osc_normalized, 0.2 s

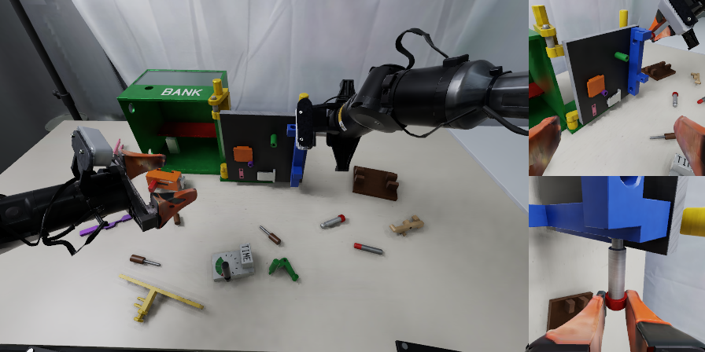R 409 -159 193, 71 -4 -70, 70 -5 71, 18. L 277 145 194, 63 -73 -26, -76 -65 -2, 99. Camera -14 -12 481, 72 0 -70, 0 -100 0

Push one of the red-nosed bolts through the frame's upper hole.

[0.004, 0.018, 0.004, -0.005, 0.002, 0.008, 1.00, 0.000, 0.000, 0.000, 0.000, 0.000, 0.000, -1.00]
